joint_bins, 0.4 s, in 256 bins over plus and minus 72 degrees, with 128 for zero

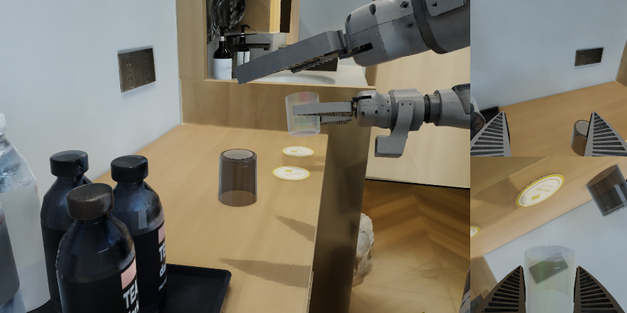R joints -64 -50 -55 -107 -130 -40 16, 440 -64 116, 91 40 -10, -32 83 47, 76. L joints 129 -4 -8 -164 -4 18 -7, 337 256 254, 93 -1 -38, -2 -100 -1, 119. Camera 93 707 316, 52 -79 -33, -83 -56 0

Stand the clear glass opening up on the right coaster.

130 134 132 147 108 121 135 127 128 128 128 128 128 128 128 253
